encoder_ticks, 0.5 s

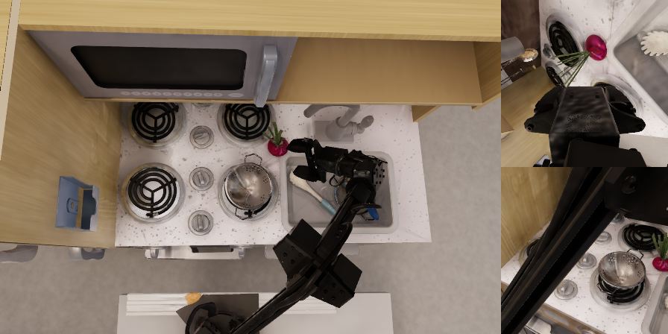R joints -42 39 -3 49 82 -14, 339 -149 159, 30 72 -62, -65 -32 -69, 56. Camera 149 2 917, 22 -7 -97, -1 -100 7
1571,2494,2019,2609,2976,1890,56

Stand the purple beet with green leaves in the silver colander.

1549,2580,1946,2689,3021,1303,56
